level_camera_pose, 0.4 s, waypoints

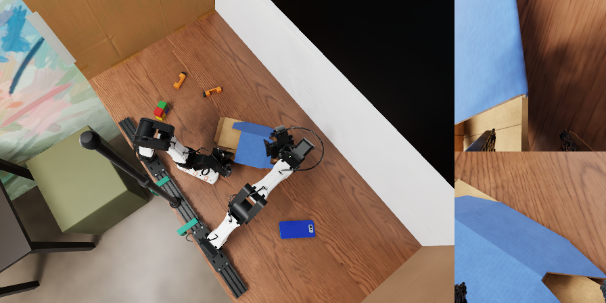R 221 1195 443, -29 58 76, 93 0 36, 74. L 28 1302 389, 80 50 33, -28 80 -53, 33. Camera 1349, 1 95 31, 100 -1 0
R555799361471558576593500536074 L507826347580550533472580447033

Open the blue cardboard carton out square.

L508826348580550533472580447033
